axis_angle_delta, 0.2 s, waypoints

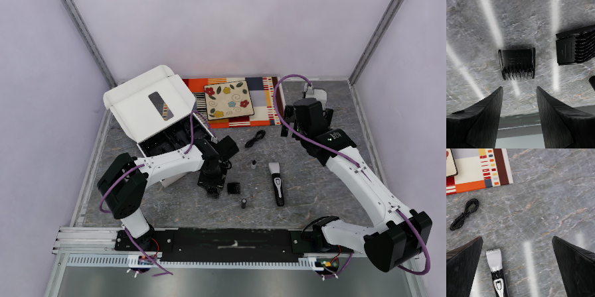R 323 -232 230, 81 -14 -57, -15 -99 3, 86. L 180 68 50, 13 -4 -99, -20 -98 2, 40. Camera -165 -4 944, 49 4 -87, 1 -100 -3

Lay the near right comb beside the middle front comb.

right position: 0.0 0.0 0.0
left position: 3.7 0.4 5.4; rotation: 0.08 -0.06 -0.99 11.8
